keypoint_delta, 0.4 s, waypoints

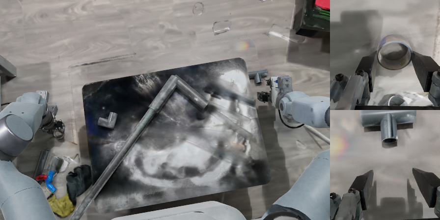R 426 1327 380, -6 91 41, 99 0 13, 55. L -455 1362 211, 0 99 -17, 100 0 1, 43. Camera 1381, 0 97 22, 100 0 0

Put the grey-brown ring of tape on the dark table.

R500500499496501500505501501 L503465509454500494540500500
